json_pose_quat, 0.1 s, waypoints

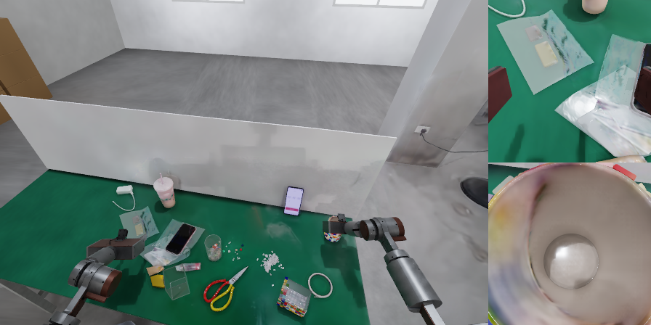R 634 -398 73, 57 -5 -82, -8 -100 1, 72. L 545 432 133, 74 2 -67, 3 -100 0, 84. Base. Camera 59 -2 950, 75 0 -66, 0 -100 0
{"right": {"position": [0.634, -0.398, 0.073], "rotation": [0.015, 0.953, -0.035, 0.301], "gripper": 0.072}, "left": {"position": [0.545, 0.432, 0.133], "rotation": [0.006, -0.914, -0.013, -0.406], "gripper": 0.084}, "base": [0.000, 0.000, 0.000]}

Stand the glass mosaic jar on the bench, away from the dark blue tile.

{"right": {"position": [0.633, -0.397, 0.070], "rotation": [0.016, 0.953, -0.036, 0.300], "gripper": 0.084}, "left": {"position": [0.545, 0.433, 0.133]}, "base": [0.000, 0.000, -0.001]}
